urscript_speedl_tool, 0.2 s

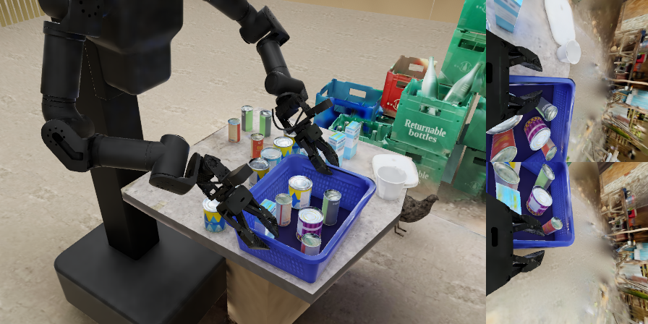R 74 759 742, 68 64 -36, -56 14 -82, 42. L 292 762 1055, 57 65 -50, -56 -14 -81, 53. Camera 865, 0 57 82, 100 0 0

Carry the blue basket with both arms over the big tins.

speedl(in_tool([0.094, 0.000, -0.110, -0.01, -0.01, 0.00]), a=5) # right
rq_move(140) # right
speedl(in_tool([0.093, -0.001, -0.114, 0.00, 0.00, 0.00]), a=5) # left
rq_move(109) # left
